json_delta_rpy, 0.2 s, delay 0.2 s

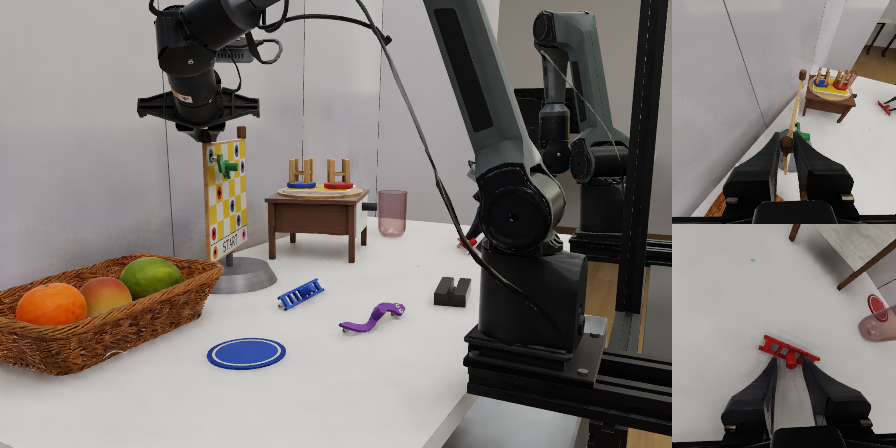R 229 -339 23, 59 32 -74, 77 -51 39, 32. L 498 162 252, 49 -72 -50, -83 -56 0, 16. Camera -123 877 282, 48 -86 -18, -87 -49 0

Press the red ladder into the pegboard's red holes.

{"right": {"position": {"x": -0.3, "y": -0.5, "z": 0.0}, "rotation": {"roll": 0.3, "pitch": 0.1, "yaw": 0.0}, "grip": 0.00}, "left": {"grip": 0.00}}
